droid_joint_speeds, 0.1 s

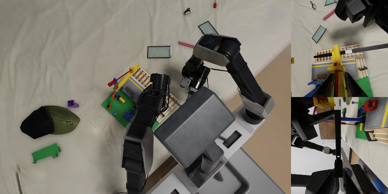R joints 11 125 -53 43 76 -42, 196 -126 161, -36 92 -13, 1 -13 -99, 14. L joints -56 133 -118 48 18 43, 319 -55 171, 22 -19 -96, -97 2 -22, 21. Camera 207 104 1060, 15 -14 -98, -67 -74 0

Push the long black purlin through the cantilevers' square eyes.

[-0.02, 0.20, -0.73, 0.58, 0.00, -0.03, 1.00, 0.00, 0.00, 0.00, 0.00, 0.00, 0.00, 0.79]
